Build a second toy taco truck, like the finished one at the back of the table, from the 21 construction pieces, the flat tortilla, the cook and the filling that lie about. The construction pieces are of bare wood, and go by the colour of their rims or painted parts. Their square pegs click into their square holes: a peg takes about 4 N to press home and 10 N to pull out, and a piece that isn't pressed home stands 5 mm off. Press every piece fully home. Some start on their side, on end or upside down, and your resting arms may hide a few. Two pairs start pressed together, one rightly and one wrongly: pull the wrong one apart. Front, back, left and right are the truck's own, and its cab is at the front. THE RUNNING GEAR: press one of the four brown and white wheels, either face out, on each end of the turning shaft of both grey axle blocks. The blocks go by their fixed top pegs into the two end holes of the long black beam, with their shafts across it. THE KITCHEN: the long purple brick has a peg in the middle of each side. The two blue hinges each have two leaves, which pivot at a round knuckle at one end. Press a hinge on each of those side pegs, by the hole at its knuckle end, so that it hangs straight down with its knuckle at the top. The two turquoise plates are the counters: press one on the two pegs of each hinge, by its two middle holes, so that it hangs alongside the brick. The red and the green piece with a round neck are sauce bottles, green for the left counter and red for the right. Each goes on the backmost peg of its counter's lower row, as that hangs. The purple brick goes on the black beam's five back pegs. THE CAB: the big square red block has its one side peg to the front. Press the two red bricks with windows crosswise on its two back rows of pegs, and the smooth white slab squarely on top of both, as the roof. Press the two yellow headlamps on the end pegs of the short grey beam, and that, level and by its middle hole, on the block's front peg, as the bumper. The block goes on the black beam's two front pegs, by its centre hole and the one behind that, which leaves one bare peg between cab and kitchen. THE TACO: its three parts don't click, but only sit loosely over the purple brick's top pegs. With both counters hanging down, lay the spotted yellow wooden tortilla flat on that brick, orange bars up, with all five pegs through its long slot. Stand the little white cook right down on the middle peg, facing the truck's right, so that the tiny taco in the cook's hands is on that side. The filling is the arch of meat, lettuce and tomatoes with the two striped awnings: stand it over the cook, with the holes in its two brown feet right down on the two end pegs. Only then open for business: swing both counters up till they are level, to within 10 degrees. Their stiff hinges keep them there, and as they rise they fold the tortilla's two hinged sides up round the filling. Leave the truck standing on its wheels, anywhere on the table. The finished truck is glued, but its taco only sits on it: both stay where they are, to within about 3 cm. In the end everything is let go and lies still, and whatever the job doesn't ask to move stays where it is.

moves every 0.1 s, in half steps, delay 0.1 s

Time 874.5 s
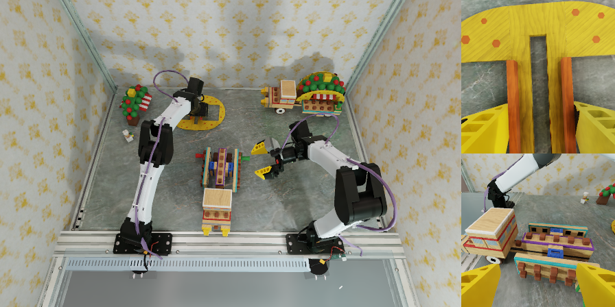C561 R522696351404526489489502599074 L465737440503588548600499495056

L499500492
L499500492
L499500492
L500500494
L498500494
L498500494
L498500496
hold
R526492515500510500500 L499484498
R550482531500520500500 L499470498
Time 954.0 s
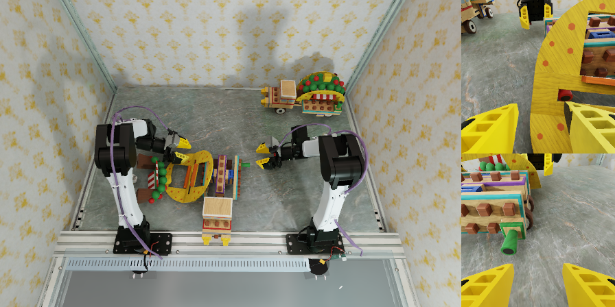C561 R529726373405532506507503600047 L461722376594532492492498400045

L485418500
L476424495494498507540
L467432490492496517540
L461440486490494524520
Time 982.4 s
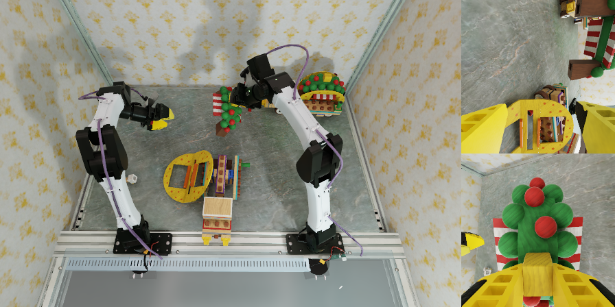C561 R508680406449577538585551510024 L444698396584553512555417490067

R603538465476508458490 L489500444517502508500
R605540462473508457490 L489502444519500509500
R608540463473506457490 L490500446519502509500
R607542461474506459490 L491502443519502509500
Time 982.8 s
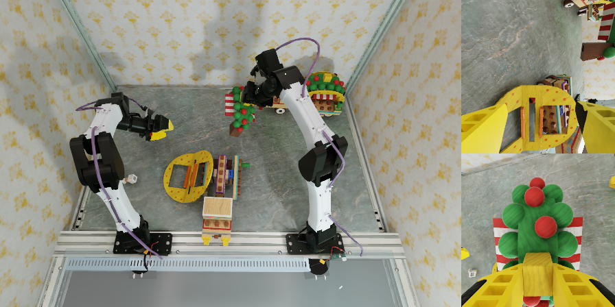C561 R519677405461584539591541505024 L444701385582555513556418490067

R607548461471506458490 L490502446519502509500
R605554456470506460490 L492508445517500508500
R602548453471506462490 L493508447517500508500
R598548445474504463490 L493508448517502508500
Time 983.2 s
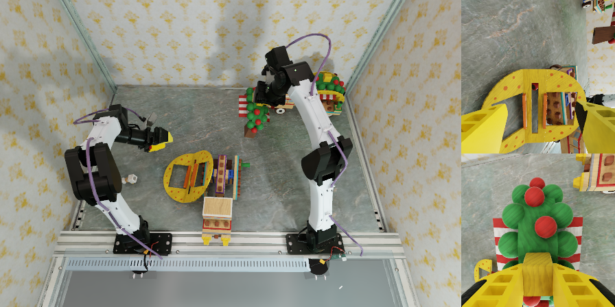C561 R531677404472588538596530500024 L444704374581557515559420488067

R599550436471504462490 L494508450517502508500
R597558426468504461490 L496510450516502506500
R596562425469506463490 L500514448514502507500
R595570421467506464490 L502516449514502507500
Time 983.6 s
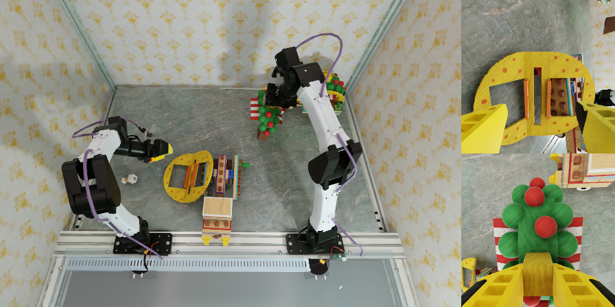C561 R541676399482591538598521498024 L444708364580558516560421487067

R595570423470506465490 L505516450514502507500
R591566429473504466490 L506516452514500507500
R589564434476504469490 L508516453513500505500
R585564440478502473490 L508518453511500506500
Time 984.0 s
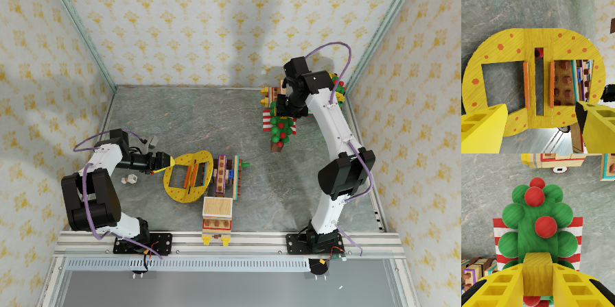C561 R551679389492594533599511494024 L446712354579559517562423485067

R582566443476502475490 L511520454509500505500
R580572449478502479490 L518520475509500505500
R576576453477500482490 L524520496508500503500
R572588454478500483490 L530518514507500501500
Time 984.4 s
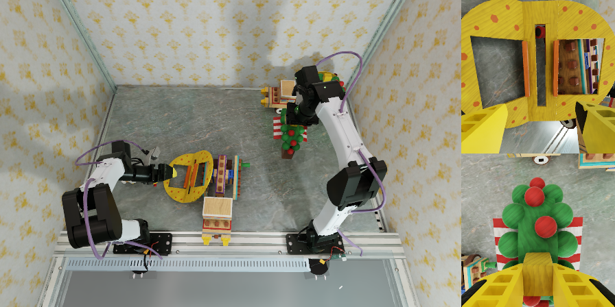C561 R560682384496594533599507492024 L448716347578560519563424484067

R568594456479498485490 L532518519507500501500
R563602458479498485490 L528516521505498502500
R559604460477498488490 L528516521
R543586469478496490490 L517510519
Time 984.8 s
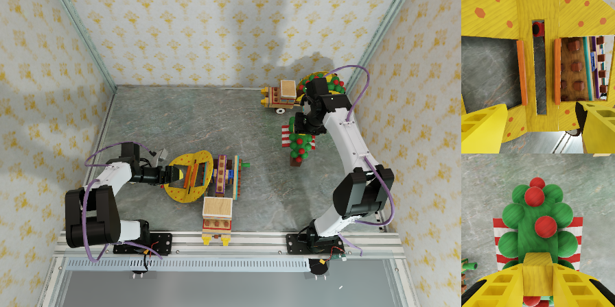C561 R568690380499594533600504491024 L453720347578561518563424482067

R530578472479496491490 L509506516
R520572474479496491490 L501502513
R516576471477498492490 L501502508
R516580467475500493490 L503502503
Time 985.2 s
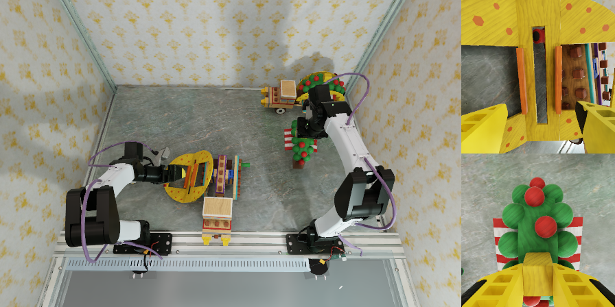C561 R571696380500594534600503492024 L454721349577560520564425482067

R517580464475500493490 L503502501
R517578463475500491490
R517572463475500493490
R517568464475500493490
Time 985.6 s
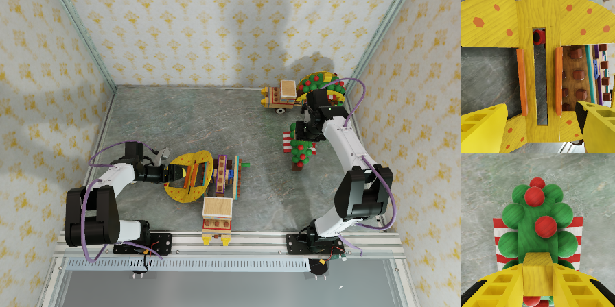C561 R571700380500594534600503492024 L455721349577561520564425482067

R517562463475500493490
R519562462475500491490
R518564460475500491490
R517566458473500492490
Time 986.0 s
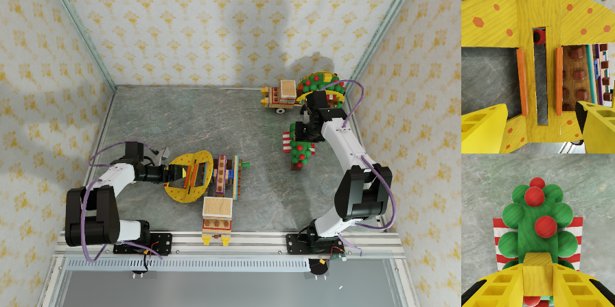C561 R571702381500594535600503492024 L455721349577561520564425482067

R517566458473500492490
R517562458473500492490
R517562458473500492490
R516562456473500492490
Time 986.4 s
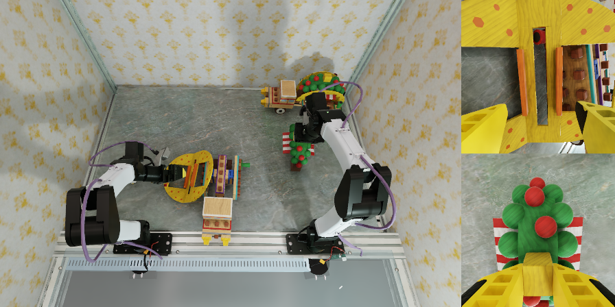C561 R571704381500593535600503492024 L455721349577561520564425482067

R516562456471500493490
R516560456471500493490
R516558456471500493490
R516558456471500493490
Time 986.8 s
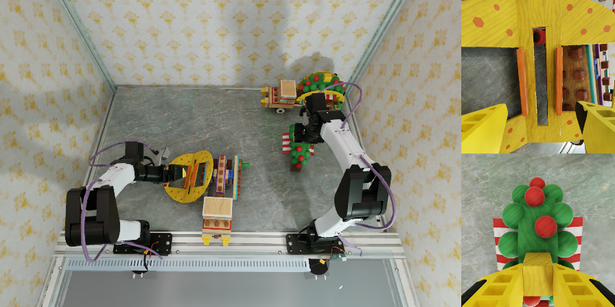C561 R571704381500593536600503492024 L455721349577561520564425482067

R518558455471500493490
R517554458474500494490
R514544466478500494490
R510534472481500495490
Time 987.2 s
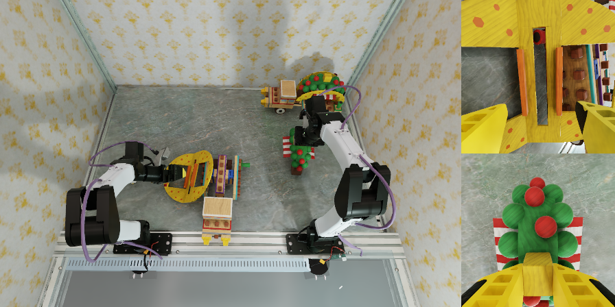C561 R572708379501595531600502492024 L455721349577561520564425482067

R507522480485500495490
R505512487490500498490
R505508487492500497490
R505508491494500496490
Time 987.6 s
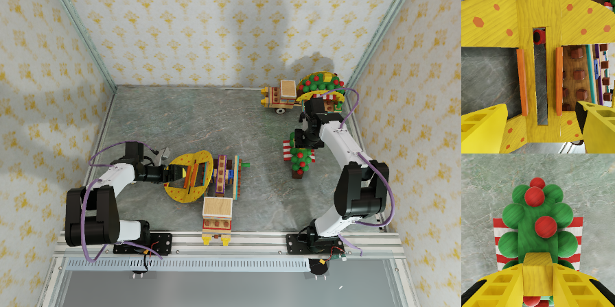C561 R572710377501596528600501493024 L455721349577561520564425482067

R505508491494500496490
R505508491494500496490
R505508491494500496490
R505508491495500498490
R505506491495500498490
R505506491
R505506491
R504506490
R504506490
R502502495497500499521
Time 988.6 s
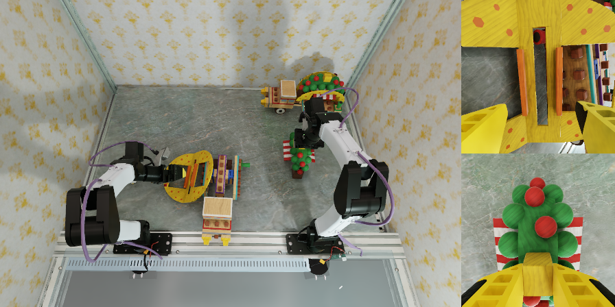C561 R573710377502596527600500493024 L455721349577561520564425482067

R499496503501500502521
R494486507503500503519 L510510504
R487472516509500507500 L522518506500502496500
R486458519512500508500 L529524512
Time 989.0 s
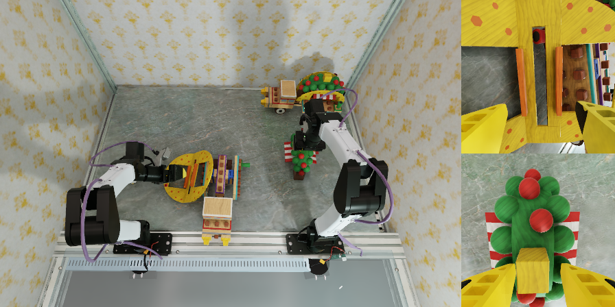C561 R575712375505597522600496493044 L456722349577561519564425482067

R483448522513500510500 L529522518
R482436529515500511500 L528514525506498500500
R481432532518500512500 L524512525508496499500
R480442530518500512500 L513508525507494501500
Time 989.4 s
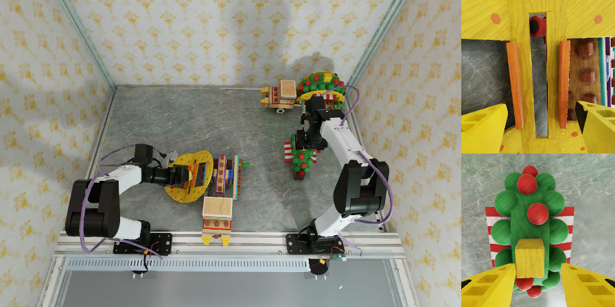C561 R575708374507598520600495493044 L461726349578560516562424483067

R480450526516502513500 L508506523507494501500
R480452526515502511500 L505502522507496501500
R480448530518502512500 L506502519507498501500
R481448532518502512500 L506504515504498500500
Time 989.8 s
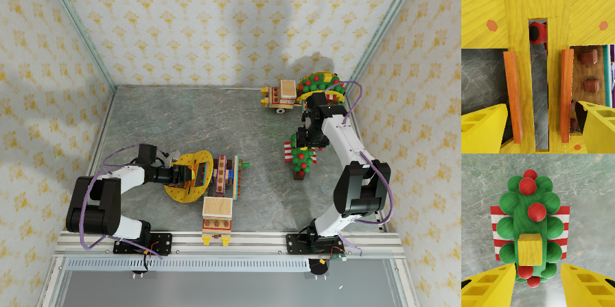C561 R575704374507598519600494494044 L463727350578560517563424483067

R480458530518502512500 L504502514
R479458528518502512500 L503504512504498500500
R479458528518502512500 L505504513507498501500
R478458531518502512500 L507504510507498501500
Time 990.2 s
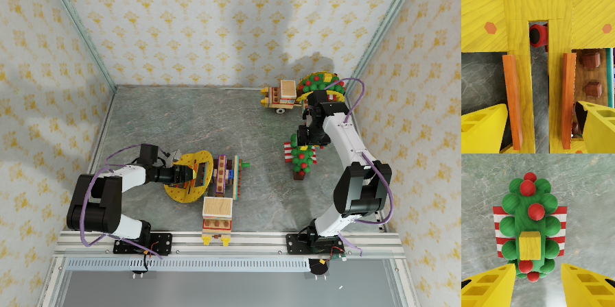C561 R575702373507598519600494494044 L464728351578560517562424483067

R479460533519502514500 L503502512505498502500
R479468533518502512500 L499500513504498500500
R478472531518502512500 L499498513504498500500
R479472533519502514500 L499496513507498501500
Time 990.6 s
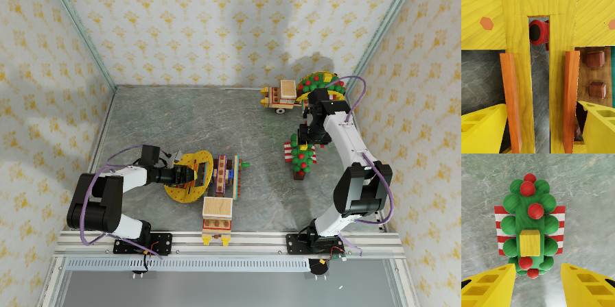C561 R575700373507598519600494494044 L464729350578560517563424484067

R479470533521502513500 L499496513507498501500
R478474531518500512500 L498496512506498500500
R482478525515500511500 L499496509
R485482521513500510500 L500498504
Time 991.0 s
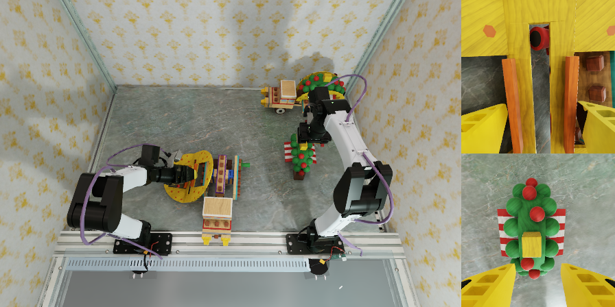C561 R575699375506598521600496494044 L464729352578560519563424482067

R487486516511500506500
R493490509508500503500
R496492506
R498494501
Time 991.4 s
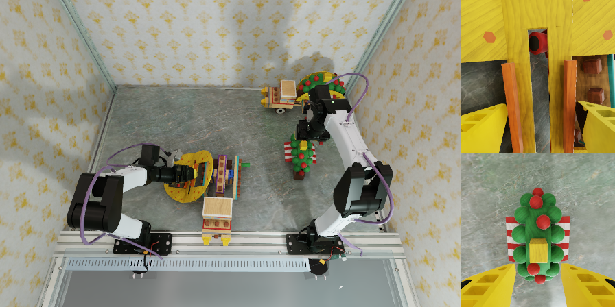C561 R573697377502597525600499493044 L464729352578560520563424482067

R499494498
R501494497
R501498497
hold
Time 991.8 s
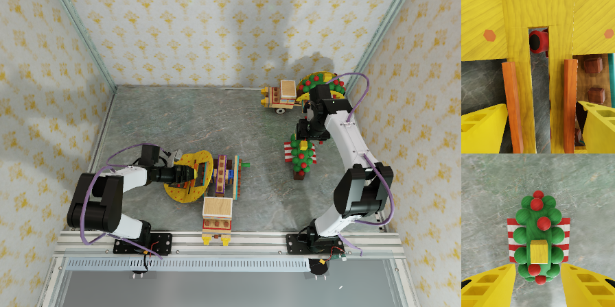C561 R573697377502596526600500493044 L464729352578560520563424482067

hold
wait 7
L500500500500500500460
L500500500500500500460
L500500500500500500460
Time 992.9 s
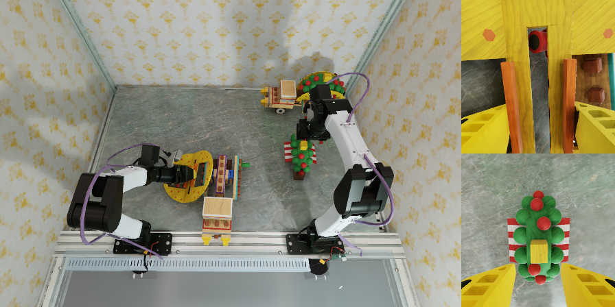C561 R573696377502596526600500493044 L464729352578560520563424482055

L500500500500500500460
L500500500500500500460
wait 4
L488486503
L478474505
L474458506499500503490
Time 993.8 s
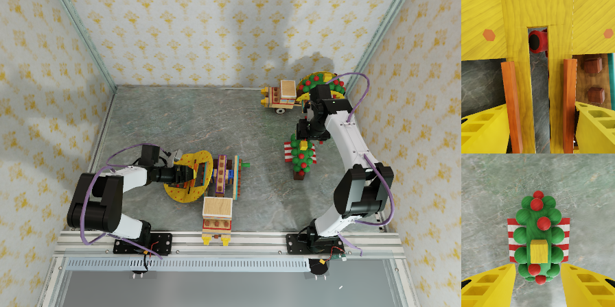C561 R573696377502596526600500493044 L464729352578560520563424482056

L477442512500502506490
L485434511503502512490
L487432510503502518490
L489440505500500522490
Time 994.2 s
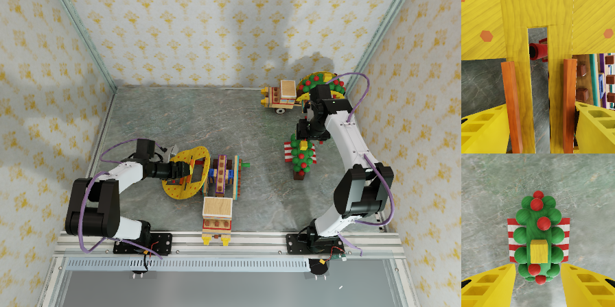C561 R573696377502596526600500493044 L461722354575562521565426483056

L493446503499500524490
L497454499498500527490
L501456497497498529490
L502456499497494529490
